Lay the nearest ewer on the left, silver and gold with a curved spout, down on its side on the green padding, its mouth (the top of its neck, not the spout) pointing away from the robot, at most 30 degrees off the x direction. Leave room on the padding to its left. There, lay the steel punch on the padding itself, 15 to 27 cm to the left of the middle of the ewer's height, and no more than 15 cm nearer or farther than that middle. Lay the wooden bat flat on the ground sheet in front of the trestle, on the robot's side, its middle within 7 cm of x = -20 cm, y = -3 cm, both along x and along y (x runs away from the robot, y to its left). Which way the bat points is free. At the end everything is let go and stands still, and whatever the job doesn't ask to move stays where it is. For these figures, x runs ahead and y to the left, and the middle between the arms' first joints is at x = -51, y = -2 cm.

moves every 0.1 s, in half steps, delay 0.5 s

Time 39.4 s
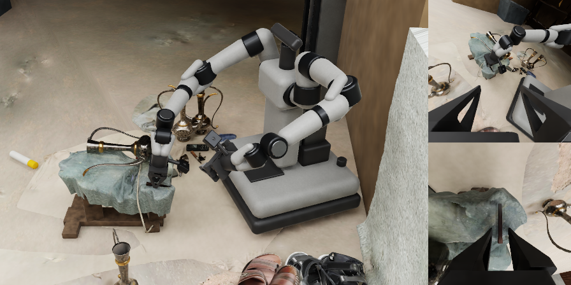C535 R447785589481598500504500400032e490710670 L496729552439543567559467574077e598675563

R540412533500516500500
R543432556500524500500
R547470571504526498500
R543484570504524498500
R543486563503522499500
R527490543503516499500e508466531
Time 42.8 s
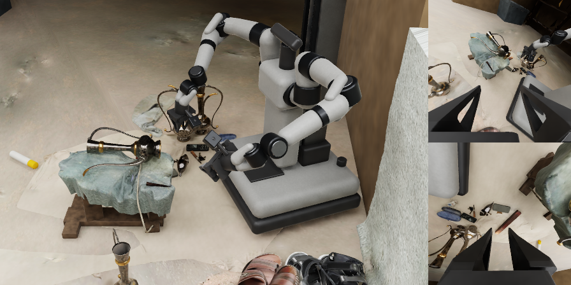C535 R465776666490599508422497438032e510686732 L496729552439543567559467574077e598675563

R471542553497520501500
R466544549496518502500
R463548536494516506500
R462554533493516507500
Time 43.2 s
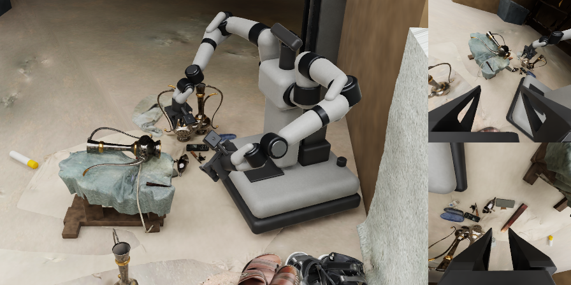C535 R461779677491599508415497447032e512686735 L496729552439543567559467574077e598675563

R480538520496510502500
R479538518496508502500
R467544514492510505500
R459556526493514507500
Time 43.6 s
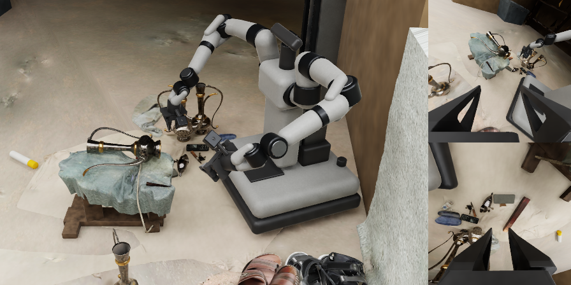C535 R453788686488599506410492458032e511690736 L496729552439543567559467574077e598675563

R483544520496510502500
R481542511494510501500
R465544513491512506500
R457554527493514507500
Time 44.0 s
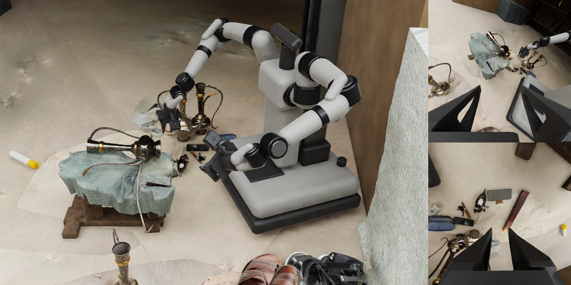C535 R445795691483598503407485466032e509695736 L496729552439543567559467574077e598675563

R484544518496508502500
R482544517496510502500
R465544513491512506500
R460552525493514507500
